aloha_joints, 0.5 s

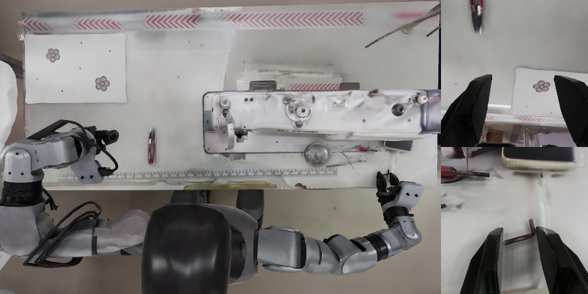R joints 10 -51 -39 60 27 -8 65, 110 -491 10, 77 -8 -63, -10 -99 0, 27. L joints -70 110 -48 -5 2 -75 -73, 198 261 149, 17 1 -99, -11 99 -1, 54. Camera 198 -35 768, -3 2 -100, 3 -100 -3
[-1.216, 1.927, -0.837, -0.091, 0.039, -1.305, -1.267, 0.66, 0.166, -0.895, -0.689, 1.041, 0.479, -0.139, 1.143, 0.33]

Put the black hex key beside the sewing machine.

[-1.216, 1.927, -0.837, -0.091, 0.039, -1.305, -1.267, 0.67, 0.365, -0.884, -0.764, 0.823, 0.561, -0.031, 1.168, 0.00]
